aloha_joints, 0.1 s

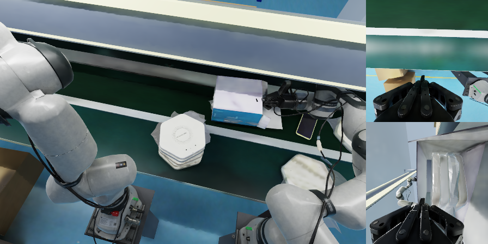R joints -52 78 51 -79 25 90 -35, 588 -217 143, -24 97 4, -2 3 -100, 3. L joints 30 14 32 -100 1 107 59, 277 833 305, -17 -1 -99, 3 -100 1, 0. Camera -116 1 1003, 50 12 -86, 23 -97 0
[0.518, 0.248, 0.565, -1.745, 0.022, 1.862, 1.026, 0.00, -0.915, 1.367, 0.892, -1.386, 0.431, 1.570, -0.609, 0.04]

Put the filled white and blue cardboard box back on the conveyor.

[0.518, 0.248, 0.565, -1.745, 0.022, 1.862, 1.026, 0.00, -0.926, 1.363, 0.894, -1.405, 0.431, 1.578, -0.619, 0.00]
